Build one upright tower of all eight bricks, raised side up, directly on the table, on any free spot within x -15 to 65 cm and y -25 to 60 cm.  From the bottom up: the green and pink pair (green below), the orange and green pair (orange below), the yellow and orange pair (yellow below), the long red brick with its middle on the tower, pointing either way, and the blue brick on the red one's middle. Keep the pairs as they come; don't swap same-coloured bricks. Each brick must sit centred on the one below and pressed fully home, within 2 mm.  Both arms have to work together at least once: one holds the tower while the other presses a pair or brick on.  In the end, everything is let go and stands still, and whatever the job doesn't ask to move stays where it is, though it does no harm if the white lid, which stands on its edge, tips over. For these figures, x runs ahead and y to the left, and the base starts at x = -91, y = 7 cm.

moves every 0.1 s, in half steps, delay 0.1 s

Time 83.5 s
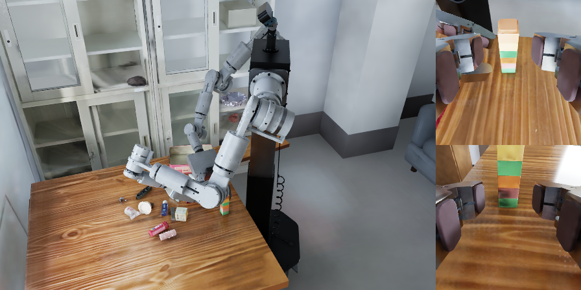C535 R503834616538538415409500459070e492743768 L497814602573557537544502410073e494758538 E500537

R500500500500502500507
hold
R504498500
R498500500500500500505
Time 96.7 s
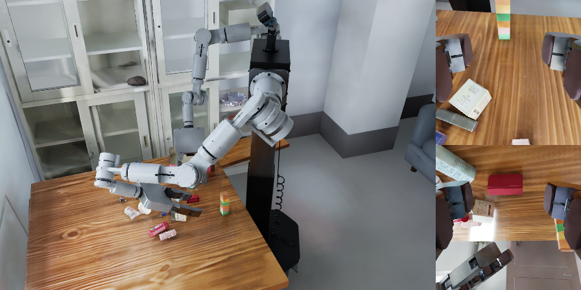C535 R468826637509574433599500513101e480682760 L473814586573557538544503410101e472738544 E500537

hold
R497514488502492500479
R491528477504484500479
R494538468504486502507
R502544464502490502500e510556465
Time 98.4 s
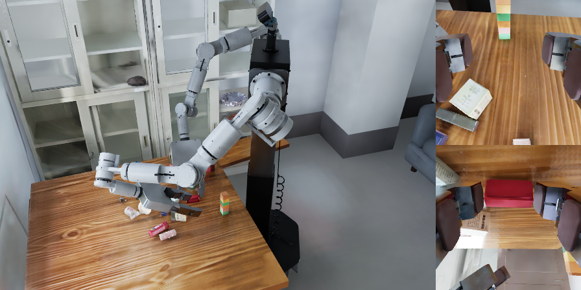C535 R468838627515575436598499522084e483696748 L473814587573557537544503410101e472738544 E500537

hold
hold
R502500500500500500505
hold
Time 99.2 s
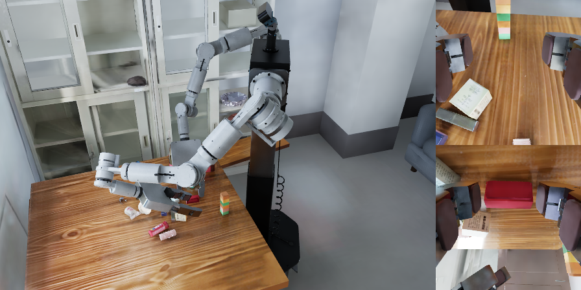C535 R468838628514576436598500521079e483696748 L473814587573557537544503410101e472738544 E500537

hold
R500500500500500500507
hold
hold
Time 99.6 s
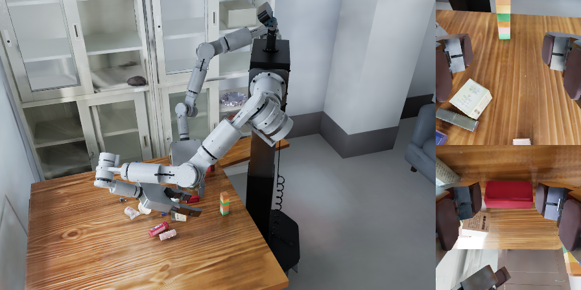C535 R468838628514576436598500521077e483696748 L473814587573557537544503410101e472738544 E500537

R500498498500500500506
R502500496
R499500494
R501500494
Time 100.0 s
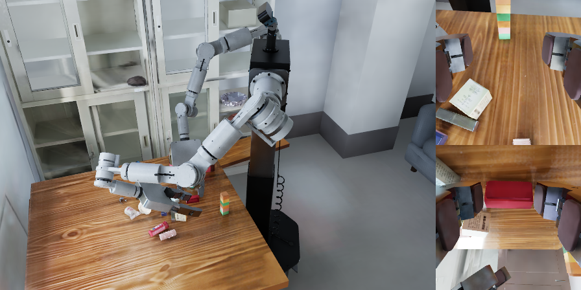C535 R467838628514576436598500521079e483697748 L473814587573557537544503410101e472738544 E500537

R500500496500500500505e495510513
Re494510515
hold
R498500500500500500507
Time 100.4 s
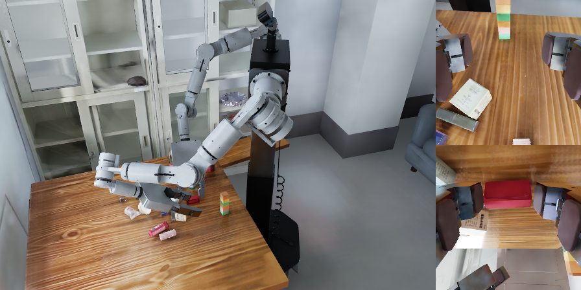C535 R469838626515575436598499522084e483698749 L473814587573557537544503410101e472738544 E500537

hold
hold
R500500500500500500506
hold
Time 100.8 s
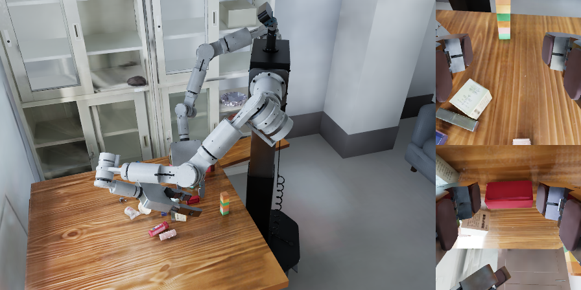C535 R468838626515575436598499522082e483698749 L473814587573557537544503410101e472738544 E500537

hold
R500500500500500500506
hold
hold
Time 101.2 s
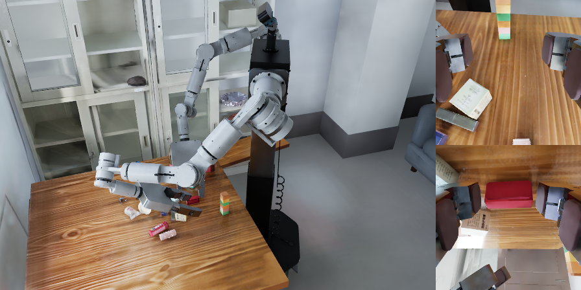C535 R468838626515575436598499522078e483698749 L473814587573557537544503410101e472738544 E500537

hold
hold
hold
hold
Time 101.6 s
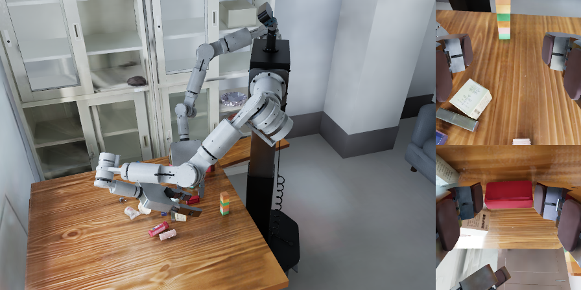C535 R468838626515575436598499522080e483698749 L473814587573557537544503410101e472738544 E500537

hold
hold
hold
hold
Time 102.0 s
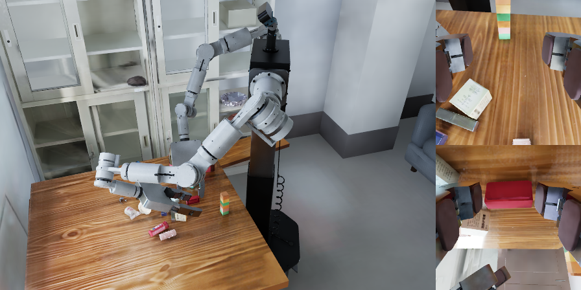C535 R468838626515575436598499522084e483698749 L473814587573557537544503410101e472738544 E500537

hold
hold
R500500500500500500506
hold
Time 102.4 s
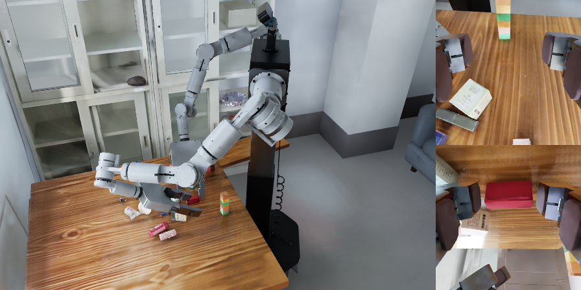C535 R468838626515575436598499522080e483698749 L473814587573557537544503410101e472738544 E500537

hold
R500500502500500500506
hold
R498500500500500500486
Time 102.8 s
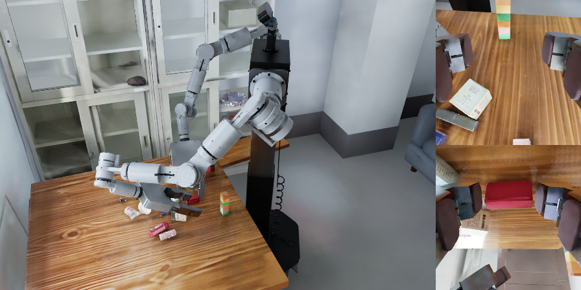C535 R468838626515575436598499522076e483698749 L473814587573557537544503410101e472738544 E500537

R500500498500500500492
R500500500500500500505
R500500500500500500507
hold
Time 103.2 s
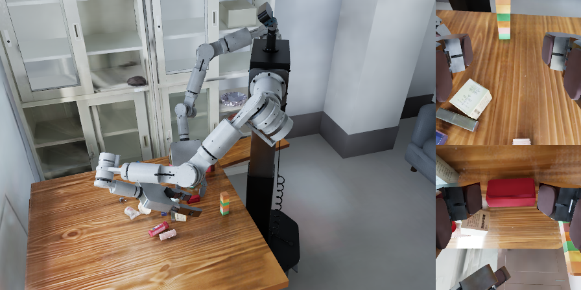C535 R468838626515575436598499522069e483698749 L473814587573557537544503410101e472738544 E500537

hold
hold
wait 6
R500500500500500500516
R500500500500500500516
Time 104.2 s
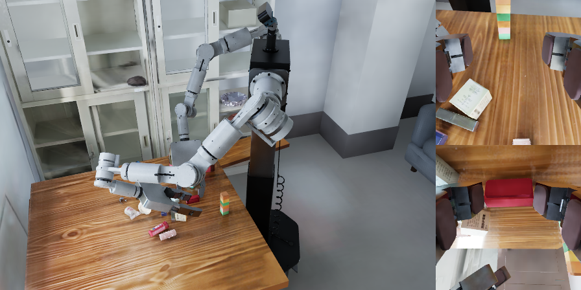C535 R468838626515575436598499522077e483698749 L473814587573557537544503410101e472738544 E500537

hold
R500500500500500500505
hold
hold
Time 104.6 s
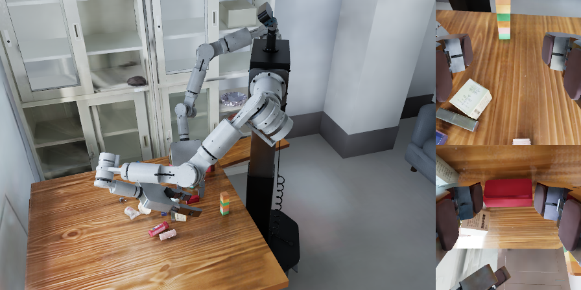C535 R468838626515575436598499522077e483698749 L473814587573557537544503410101e472738544 E500537

hold
hold
hold
R500500500500500500505
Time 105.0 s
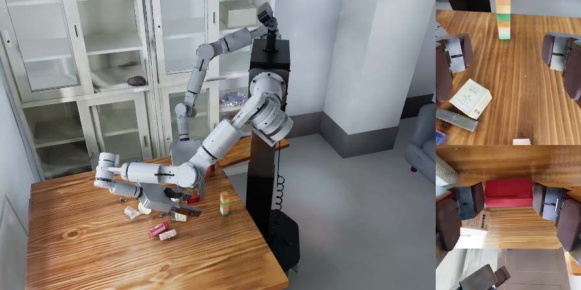C535 R468838626515575436598499522079e483698749 L473814587573557537544503410101e472738544 E500537

hold
hold
hold
R500500500500500500507
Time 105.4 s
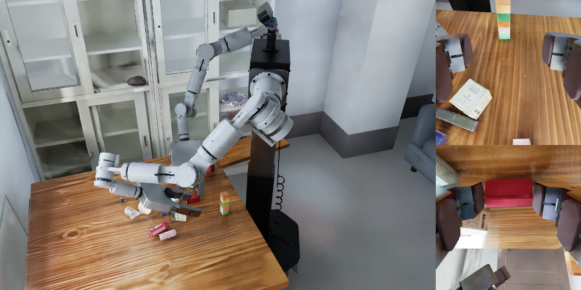C535 R468838626515575436598499522081e483698749 L473814587573557537544503410101e472738544 E500537

hold
hold
hold
R500500500500500500505
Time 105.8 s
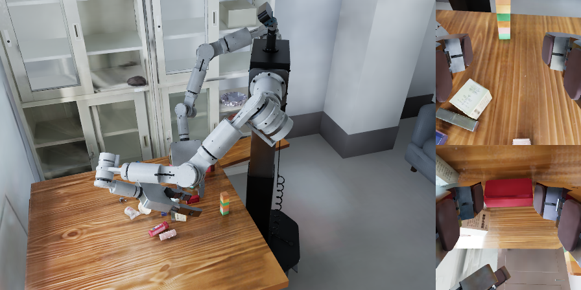C535 R468838626515575436598499522081e483698749 L473814587573557537544503410101e472738544 E500537

hold
hold
R500500500500500500507
hold
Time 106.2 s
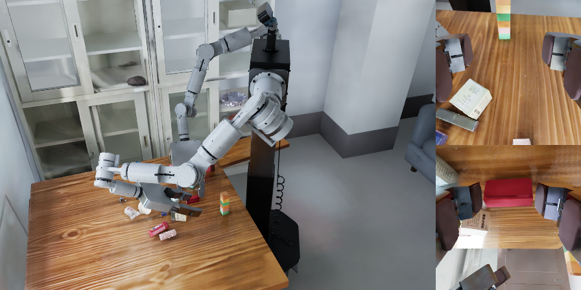C535 R468838626515575436598499522081e483698749 L473814587573557537544503410101e472738544 E500537

hold
hold
R500500500500500500505
hold
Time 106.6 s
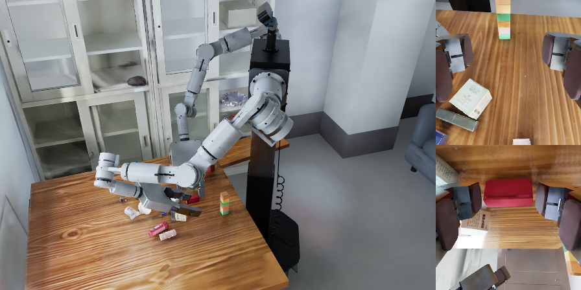C535 R468838626515575436598499522078e483698749 L473814587573557537544503410101e472738544 E500537

hold
R500500500500500500506
hold
hold
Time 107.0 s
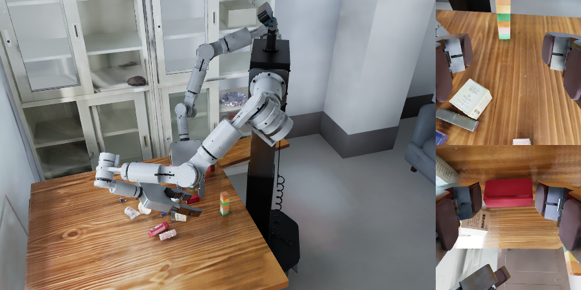C535 R468838626515575436598499522075e483698749 L473814587573557537544503410101e472738544 E500537

hold
R500500500500500500505
hold
hold
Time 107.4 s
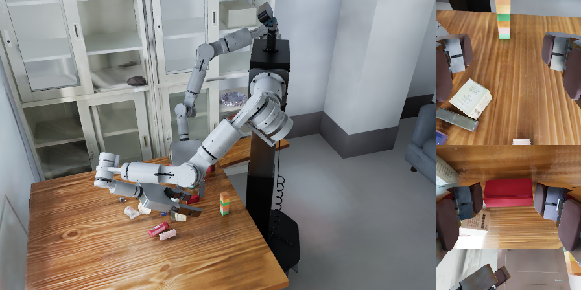C535 R468838626515575436598499522074e483698749 L473814587573557537544503410101e472738544 E500537

R500498500500500500506
R500500500
hold
hold
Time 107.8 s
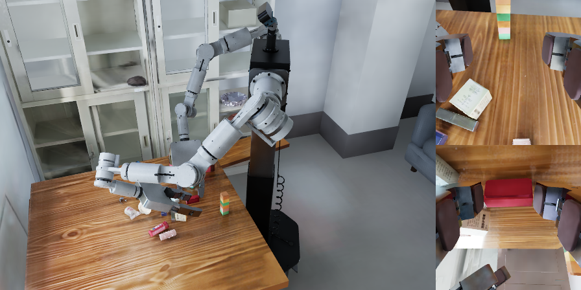C535 R468838626515575436598499522074e483698749 L473814587573557537544503410101e472738544 E500537

R500500500500500500507
hold
hold
R500500500500500500505
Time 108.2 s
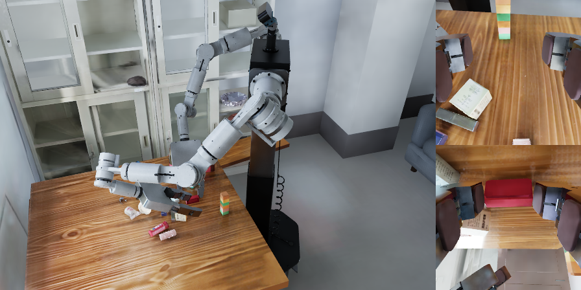C535 R468838626515575436598499522079e483698749 L473814587573557537544503410101e472738544 E500537

R500502496500496500500
R501504494500490500500
R499506494500490502500
R501504494500492502506
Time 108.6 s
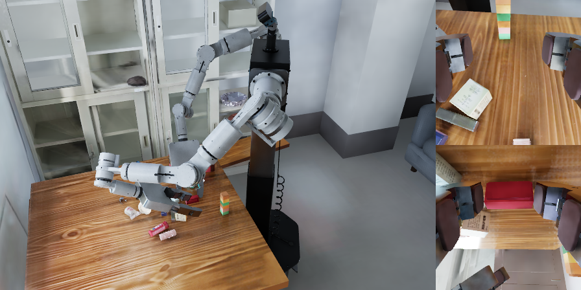C535 R467839626517576437597500526080e484700747 L473814587573557537544503410101e472738544 E500537

Re500516504
Re497512508
hold
hold
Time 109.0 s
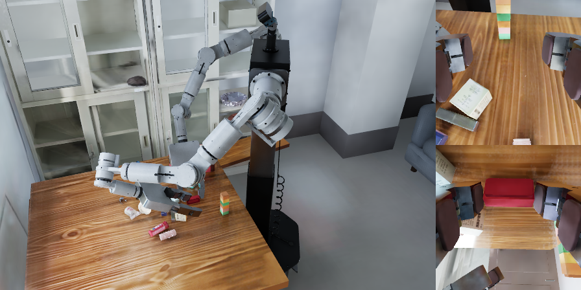C535 R469839625519575437596500529077e484702746 L473814587573557537544503410101e472738544 E500537

R498500500500500500505
hold
R500500500500500500488
R502500500500500500490
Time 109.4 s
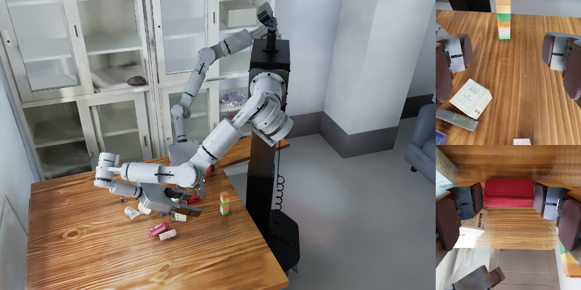C535 R468839625519575437596500528074e484702747 L473814587573557537544503410101e472738544 E500537

R500500500500500500506
R500500500500500500505
hold
hold
